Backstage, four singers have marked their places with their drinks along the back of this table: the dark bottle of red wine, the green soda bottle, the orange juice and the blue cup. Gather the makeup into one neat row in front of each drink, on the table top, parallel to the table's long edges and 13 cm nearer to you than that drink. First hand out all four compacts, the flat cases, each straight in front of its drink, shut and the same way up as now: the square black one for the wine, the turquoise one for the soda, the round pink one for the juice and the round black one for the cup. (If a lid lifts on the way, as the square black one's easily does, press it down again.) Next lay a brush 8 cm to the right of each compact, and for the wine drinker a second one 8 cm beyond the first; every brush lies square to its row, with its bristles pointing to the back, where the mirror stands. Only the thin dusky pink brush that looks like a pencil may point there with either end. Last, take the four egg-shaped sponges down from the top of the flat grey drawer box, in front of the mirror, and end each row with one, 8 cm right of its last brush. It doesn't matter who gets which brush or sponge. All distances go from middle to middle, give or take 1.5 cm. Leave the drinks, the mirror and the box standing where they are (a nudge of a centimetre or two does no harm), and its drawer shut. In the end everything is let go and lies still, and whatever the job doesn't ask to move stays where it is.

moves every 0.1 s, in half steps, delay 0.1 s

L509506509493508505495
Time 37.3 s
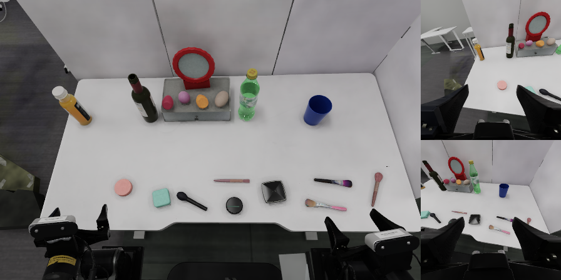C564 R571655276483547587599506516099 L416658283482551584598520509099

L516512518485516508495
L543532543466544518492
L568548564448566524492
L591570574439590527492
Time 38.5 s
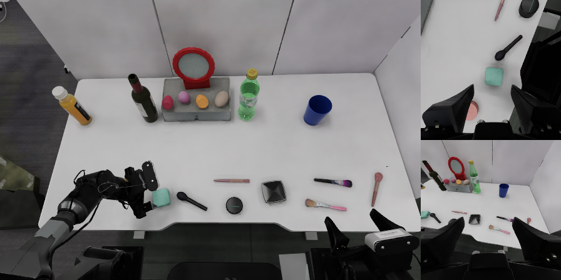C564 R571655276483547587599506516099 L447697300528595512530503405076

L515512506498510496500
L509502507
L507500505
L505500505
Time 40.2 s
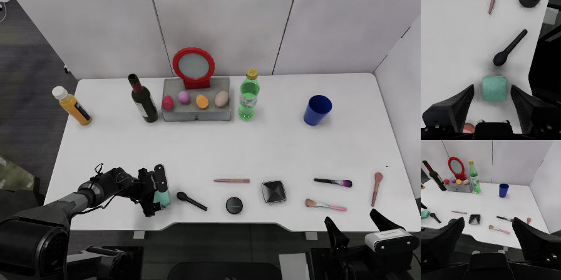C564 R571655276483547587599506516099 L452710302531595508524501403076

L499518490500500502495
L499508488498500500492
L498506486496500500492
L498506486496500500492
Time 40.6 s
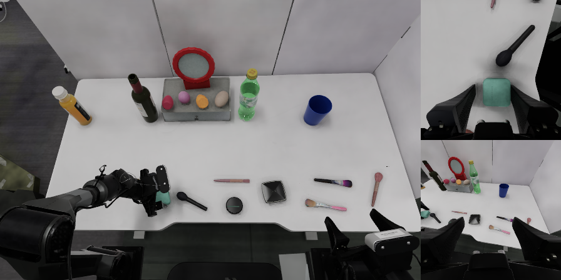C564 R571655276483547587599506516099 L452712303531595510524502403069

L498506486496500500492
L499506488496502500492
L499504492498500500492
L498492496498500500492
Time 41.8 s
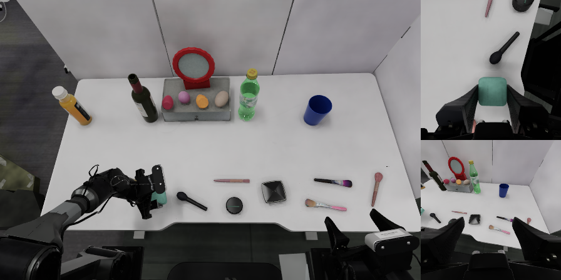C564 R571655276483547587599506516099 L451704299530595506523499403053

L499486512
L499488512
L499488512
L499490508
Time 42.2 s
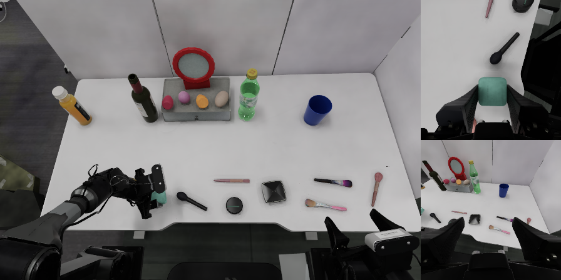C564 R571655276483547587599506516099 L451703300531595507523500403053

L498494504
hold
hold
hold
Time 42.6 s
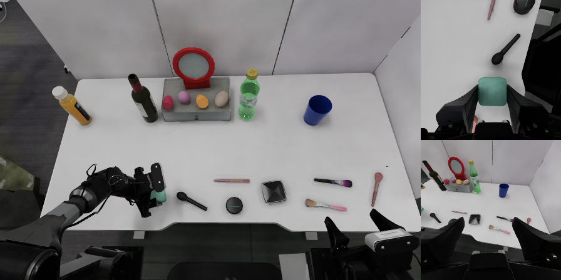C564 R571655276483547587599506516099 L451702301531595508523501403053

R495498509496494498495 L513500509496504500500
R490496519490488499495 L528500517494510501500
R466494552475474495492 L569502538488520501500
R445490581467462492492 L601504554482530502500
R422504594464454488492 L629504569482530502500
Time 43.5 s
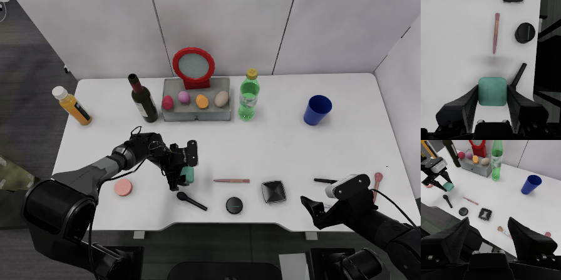C564 R555660293464573558588507546078 L475701317530595493503492400053

R362580544477454475500 L646506577498512502500
R363590530481454474500 L646506575500508502500
R368600508483456474500 L646506575504504502500
R372608493485458476500 L644506576508502499500
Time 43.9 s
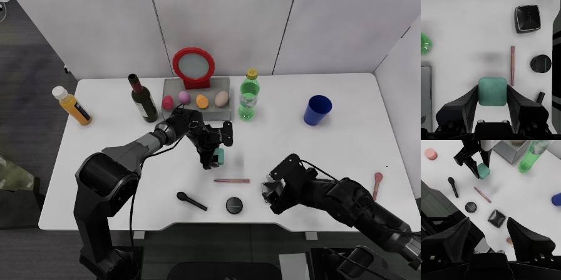C564 R533675299464587533573504568076 L500701333530595492496493400053

R387610477489462477500 L631514569510500497500
R398610470491464479500 L616520561512498497500
R426582474494474485500 L577542537508498497500
R450554484497482490500 L546560517
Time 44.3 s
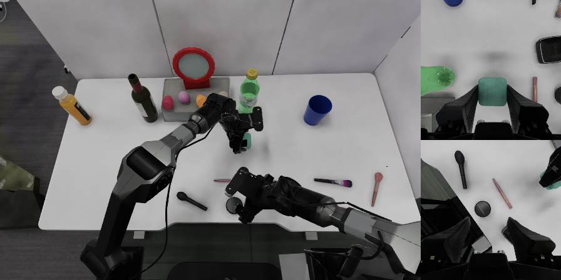C564 R515695294472594518556501583076 L521703346532595499497500400053

R473524495500492496500 L521560504
R486508502 L514552502
R493500505 L512530503
R493498507 L512516501
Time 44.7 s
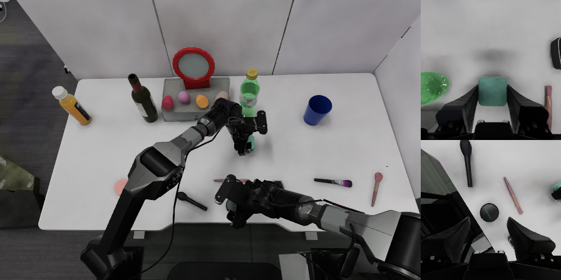C564 R511700292475596514552501585076 L523711347531595498497499400053

R493498505 L510510497
R493498505 L510510497
R495500505 L509510495
R496500502 L509510495
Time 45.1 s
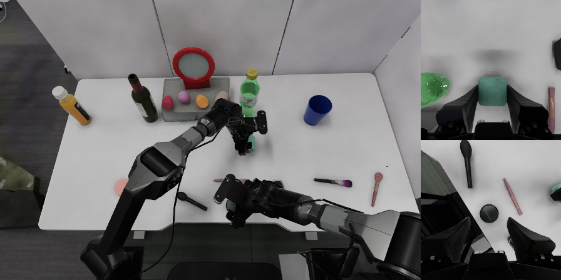C564 R511700292475596515552500585076 L524711347531595499498500400053

L507510495
L505508495
L502506496
L502502498
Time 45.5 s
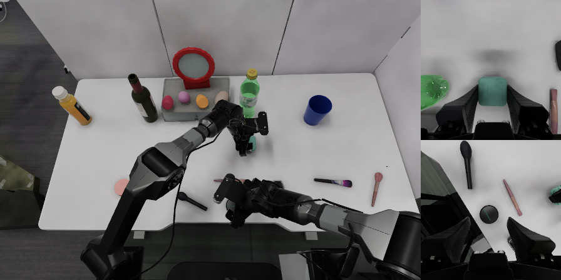C564 R511700293474595515552500585076 L525712347531595500497501400053

L502500498
hold
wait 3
R500510502 L498500500500500500522
R498522504 L498500500500500500522
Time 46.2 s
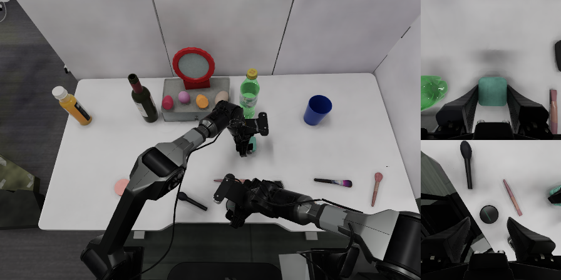C564 R510700293474595515552500585076 L525713347532595499497500400057

R496548504 L496480500500500500512
R496570502 L494460501
R500570500 L490442499
R502558500 L486428500
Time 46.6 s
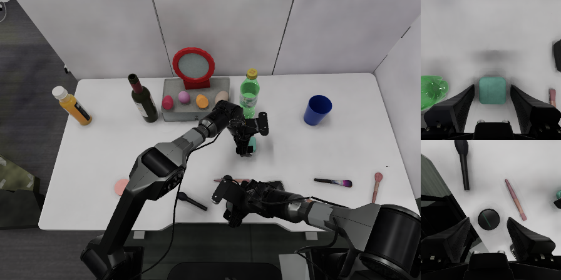C564 R509707294474595516552500585076 L525711346532595499497500400073

R502534500500500502495 L459442493496492504505
R504516498500498502495 L430464484493484509505
R505506495500498500492 L383484467486474516500
R507506495500500498492 L350496459484468520500
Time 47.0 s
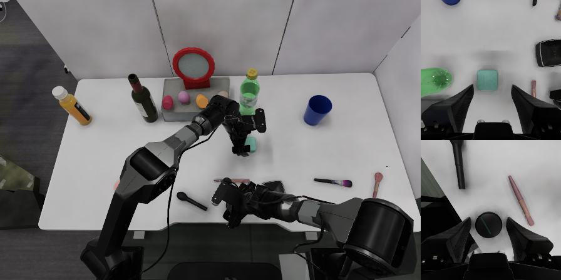C564 R508712294473595516552500586070 L519703342530595497500497400077

R507506495498500498492 L334496459486462518500
R509506495498500498492 L332494459490458515500
R507504495498500498492 L334494457493454513500
R504502498500500498492 L334494455495452513500
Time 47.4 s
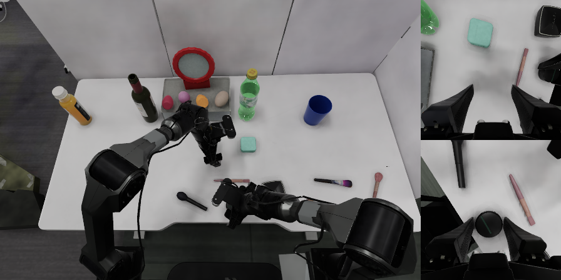C564 R509713294473595516551500586058 L492703333521597492521488403078

R502490498500500500492 L334494455499448510500
R504480498500500500492 L333494453501446510500
R506458497500500500495 L333494453503440508500
R507436495500500500495 L331496453505438507500
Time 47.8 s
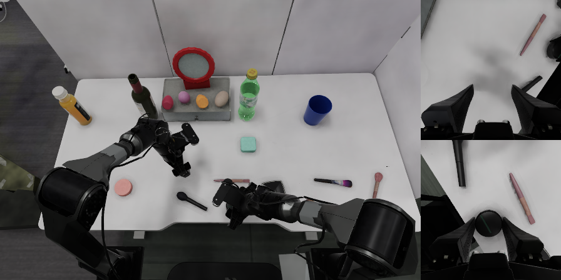C564 R509712293474595516551500586054 L465702324518598496549488414078

R506438497500500500506 L331496453509430507500
R502446500 L333496451511426509500
R500466502 L341496452513422509500
R498478504 L347496454513422509500
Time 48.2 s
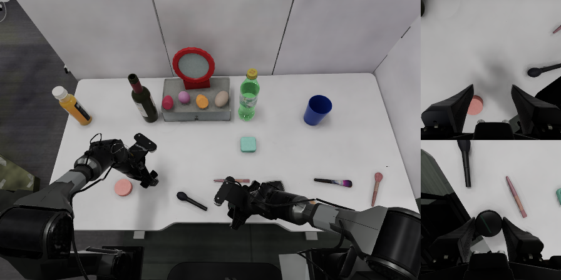C564 R511704292474595515551500586054 L437701315514599507580493440078

R496486504 L385496465511440507500
R496486504 L421498477509458507500
R495486505 L458498489505480505500
R495486505 L477498495502490504500
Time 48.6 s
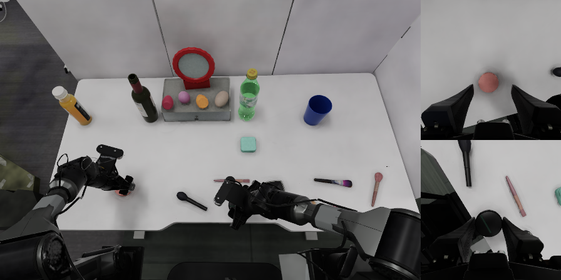C564 R511704292474595515551500586054 L420700310507598516595498468078

R496490504 L488498497
R498494502 L492498497
L492500497
L492500497
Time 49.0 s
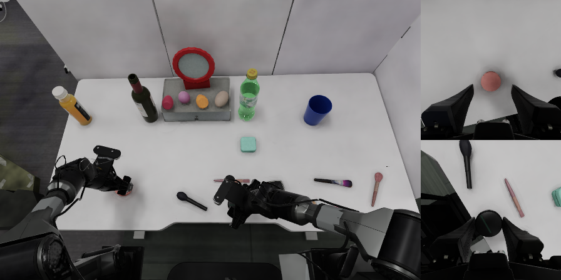C564 R510702292474595516551500586054 L419700310506598517596499470078

L494500497
hold
hold
hold
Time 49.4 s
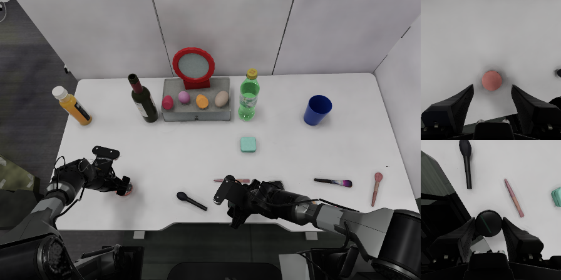C564 R510702293474595516551500586054 L418700309506598517596499471078

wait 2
R513502509500506498500 L500510500
R526502517498510498500 L500522500
R568502544498528498500 L500550502
R605506566496542496500 L500574502
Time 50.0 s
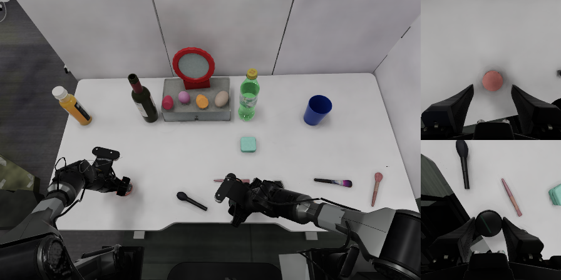C564 R512702295474595517554500584054 L418702309505598518596500472078

R634510581495554495500 L502572504
R647510585495560495500 L503560506
R653510587496564496500 L502536504500502500495
R655508586496566498500 L504520502500502500495
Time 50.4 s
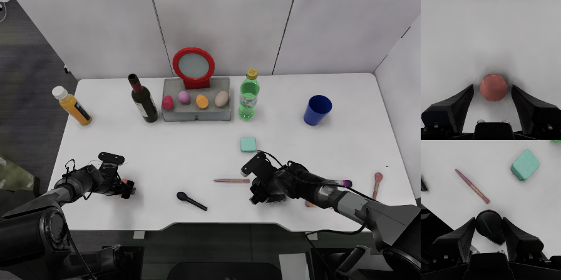C564 R533702309481596522577500563054 L417712310505598518596500472077

R653508587498564498500 L504510500498500498492
R651508585498564500500 L506508497498500498493
R650508589500560500500 L506506497498502498492
R650508589500558500500 L506506497498502498492
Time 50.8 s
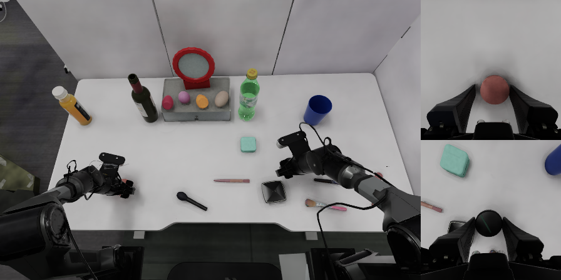C564 R558702324491596528595500530054 L417713310504598518596501472067

R636514581502548500500 L506506497498502498492
R621522570502542500500 L504504498498500498492
R582542545500526500500 L502492498498500498492
R548558529502516500500 L500482498498500500492
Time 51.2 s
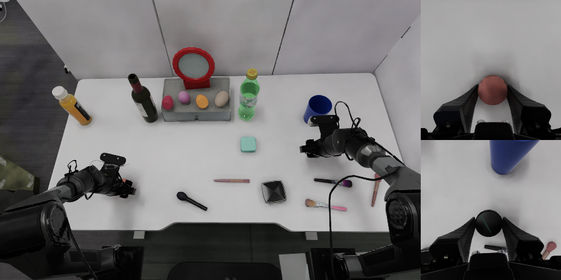C564 R579704338499595530600500503054 L418714310505598518596500472056

R522556514502506500500 L500458496498500500492
R511550507 L498434498500500500495
R506534499 L496434502502500500506
R506522497 L496446502
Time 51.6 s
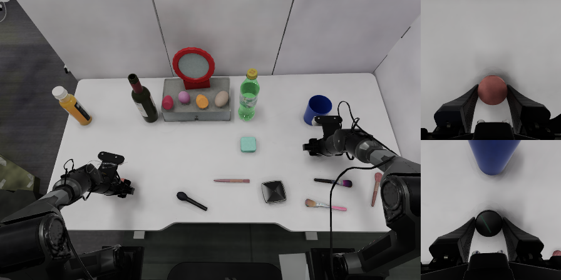C564 R582711341500595531600500499054 L418708309506598517596499471056

R506514497 L496466502
R505512495 L495478505
R505512495 L493484505
R505510495 L493486507
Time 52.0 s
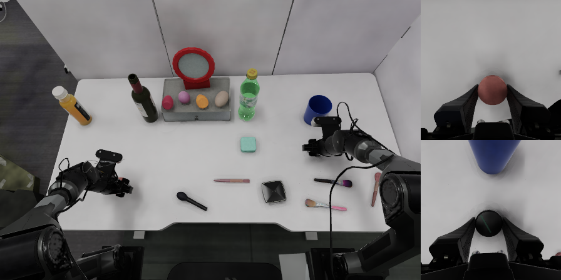C564 R583712341500595531600500499054 L419704309507598516596498471056

R504508496 L495490505
R504506498 L496494502
R502504498
hold
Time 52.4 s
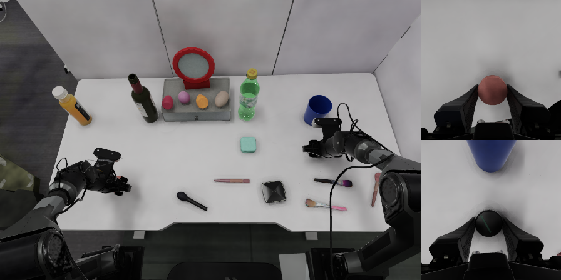C564 R583713340500595531600500498054 L418703309506598517596499472056

hold
hold
R500500500500500500522 L491500507500498500500
R500500500500500500522 L482500514498494500500
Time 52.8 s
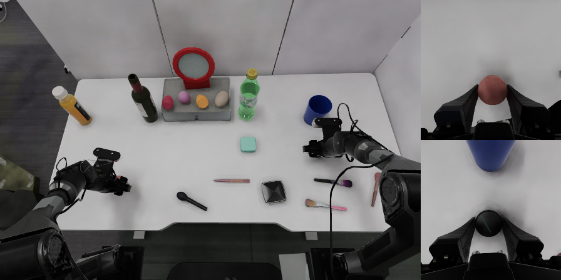C564 R583713340500595531600500498058 L418703310506598517596499472056

R500480498500500500512 L450502538494486499500
R499460494 L424506557492480499500
R499440490 L402508574492478497500
R501426490 L391508581494478497500
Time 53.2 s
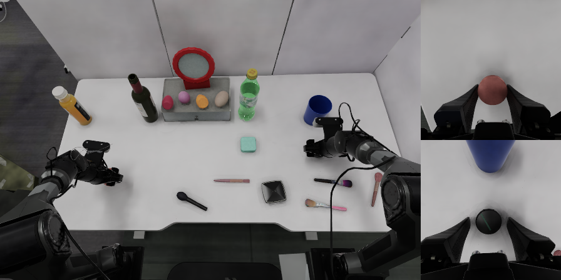C564 R583710340501595531600500498075 L408702317504599517598499481056

R521444475496506500495 L385510584496482498500
R542468461492510501495 L385510584496486498500
R579486432488520501492 L387510584500490500500
R604494407484526502492 L387510582502492500500
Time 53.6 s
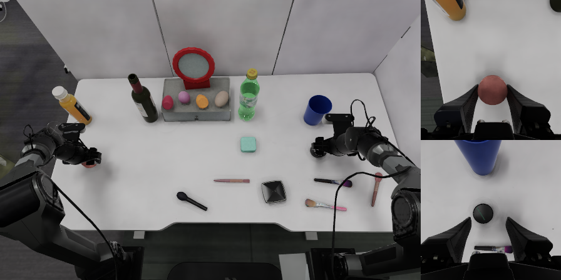C564 R589702336502595530600499494069 L388702333502599517600499494056

R618494391484534502492 L406522570502496502500
R622492387484540504492 L422532558502498502500
R616492392487542506492 L456550533
R611492396489542505492 L478560517
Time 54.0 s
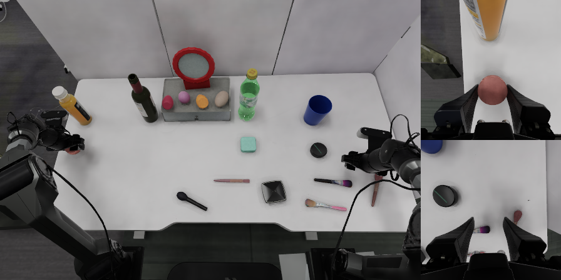C564 R609701319507597521596499473057 L372705345500598519600501498056

R577494422491530505492 L495556505
R548496446495520505492 L497546506
R519496472496508504492 L499528506
R505496487498502504492 L502520504
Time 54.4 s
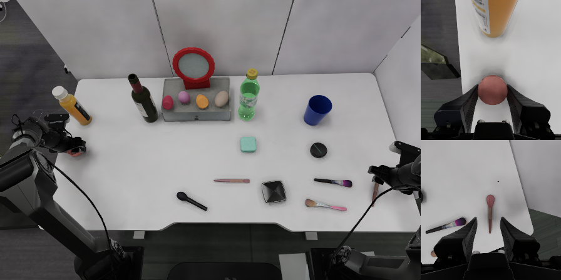C564 R623701307509598516590499456045 L370712346500598517600500497056

R497496494498500504492 L504516502
R496494498500500502492 L504514500
R496494498500500502494 L504514500
R496496500 L506514499
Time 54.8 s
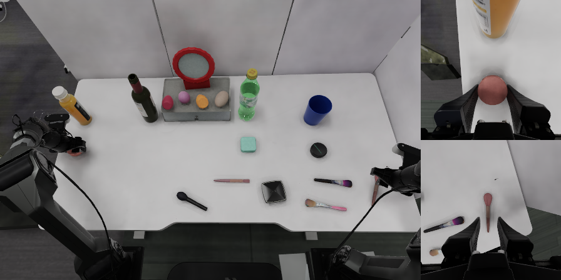C564 R624701306509598515589499455033 L370712346500598518600501497056

R496496500 L504512500
R498496500 L504508498
L502504498
hold
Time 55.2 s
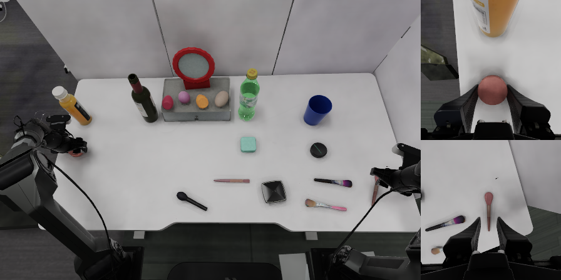C564 R623700306508599515589500455032 L370714346501598518600500497056

hold
hold
hold
L502500500500500500522
L502500500500500500522
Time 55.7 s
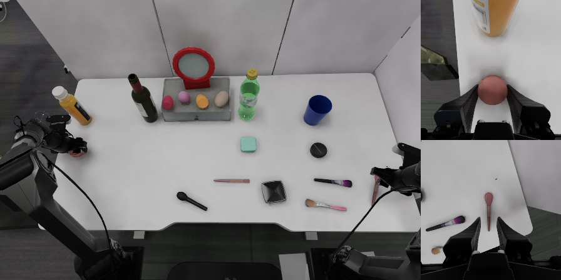C564 R623700306508599515589500455032 L370714346500598518600500497060

L502484498500500500513
L504466498
L504442496
L504420496
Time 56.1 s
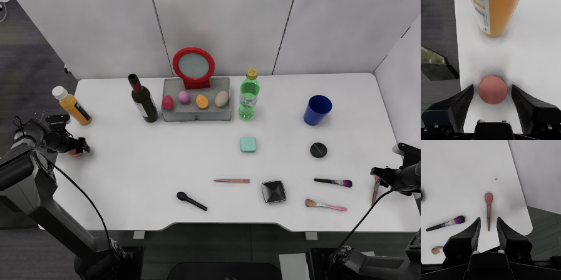C564 R623700306508599515589500455032 L370712346500598519600500497077

L521434491498502498515
L537454490496506498515
L582474480492514497508
L623486469487520495500
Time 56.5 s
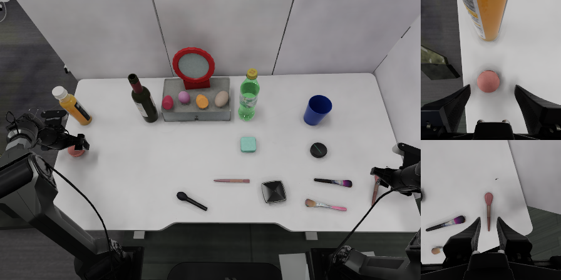C564 R623700306508599515589500455032 L374704344502598518600499495091

L651488462487528493500
L658486459487532495500
L660486459490536497500
L660486459490538497500
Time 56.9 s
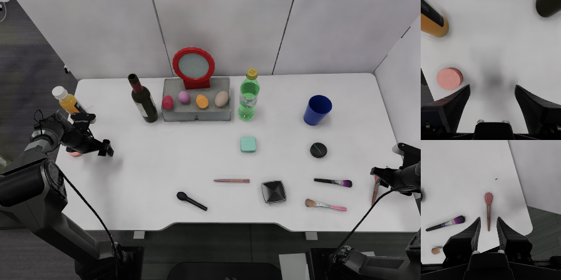C564 R623700306508599515589500455032 L399704338508599510598494479092

L658486459492542499500
L656486459494546501500
L658488457496550500500
L658488457498552500500
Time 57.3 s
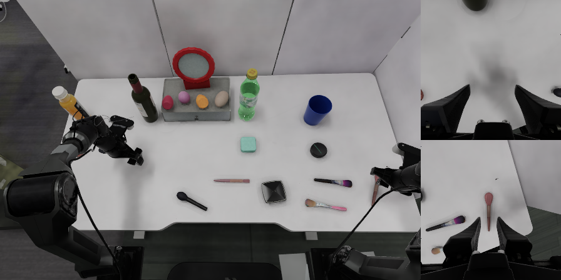C564 R623700306508599515589500455032 L427703332511599503589491456092

L656488457500554500500
L656486459504554500500
L656486459506552499500
L657486461506552499500
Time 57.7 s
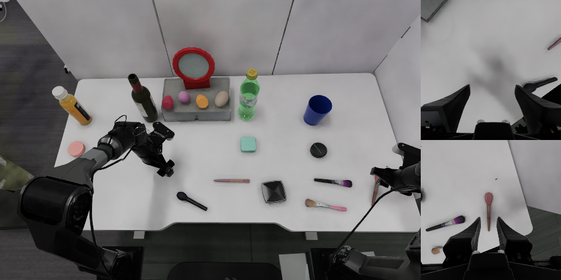C564 R623700306508599515589500455032 L454702324512599498571490430092

L659484465508548497500
L659486469509546495500
L661488467511542495500
L661490467511540493500
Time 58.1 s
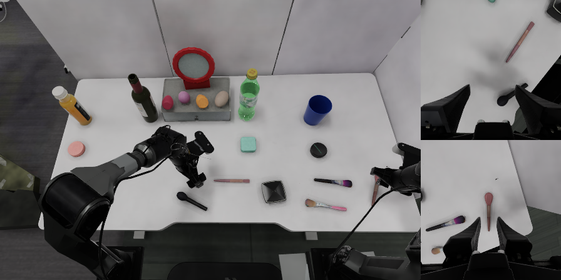C564 R623700306508599515589500455032 L481701317514599497547491412092

L664488471513536490500
L666486470513534488500
L668486470514528484500
L667484468514526482500
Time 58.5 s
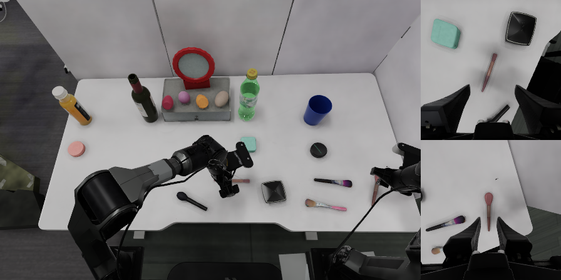C564 R623700306508599515589500455032 L508700310518598499527494404092

L658484471514520482500
L650484472512518482500
L613486481510512485500
L577488489509508489500
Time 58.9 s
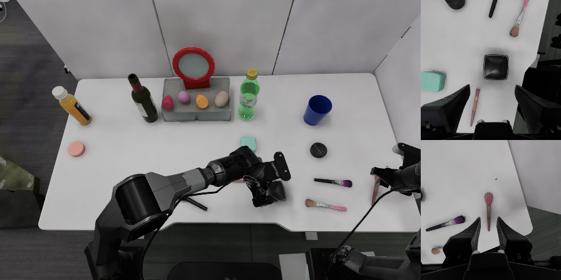C564 R623700306508599515589500455032 L533700305527596501514497401092

L542488499505502493500
L525486505505500495500
L515486506
L511488505
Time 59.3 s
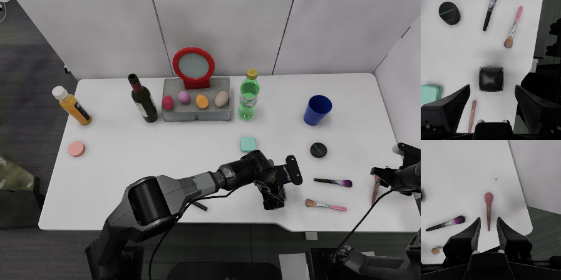C564 R623700306508599515589500455032 L539700303530595502512499401092

L510488503
L512488503
L510490503
L506492503
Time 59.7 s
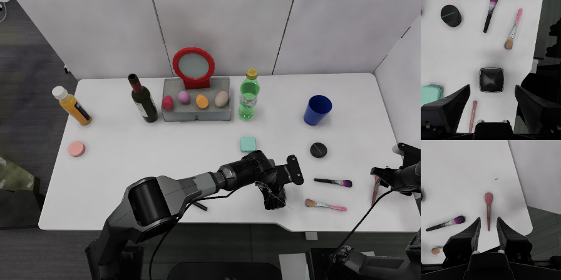C564 R623700306508599515589500455032 L540699304530595503512500401092

hold
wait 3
L498512500
L498522500498502500500
L502548502
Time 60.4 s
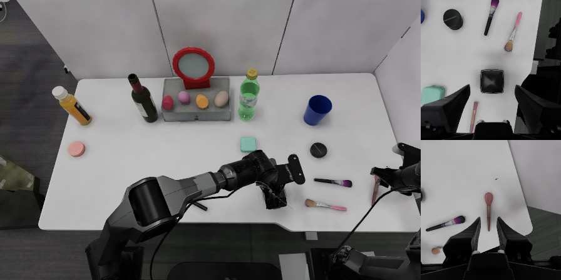C564 R623700306508599515589500455032 L541699304531595504512500401092

L502572502
L500576502
L498568500
L496540502
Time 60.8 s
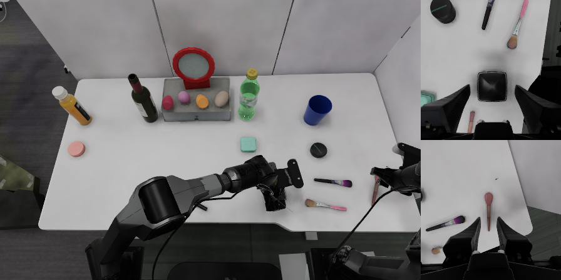C564 R623700306508599515589500455032 L542709304531595504511500401092

L496518502
L494508503500498500495
L494506501500498500495
L492506501498498500492
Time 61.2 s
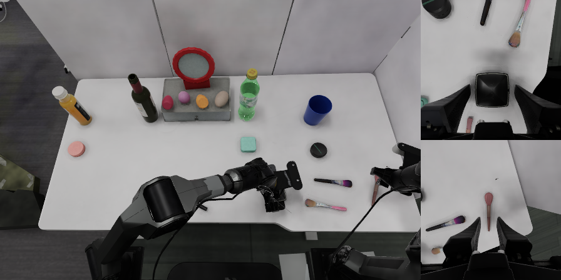C564 R623700306508599515589500455032 L542712304531595504511501401089

L492506501498500500492
L492504501498500500492
L496500502500500500492
L498498500500500500492
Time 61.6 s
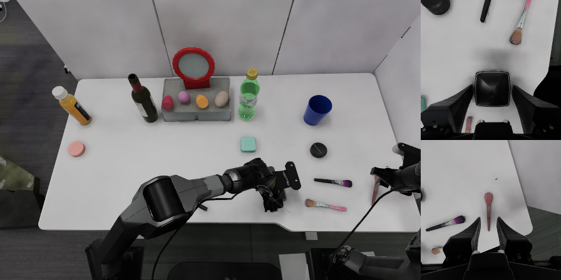C564 R623700306508599515589500455032 L541713304531595503511500401078

L500498500500500500492
L500488500500500500492
L498478500500500500492
L496454498500500500492
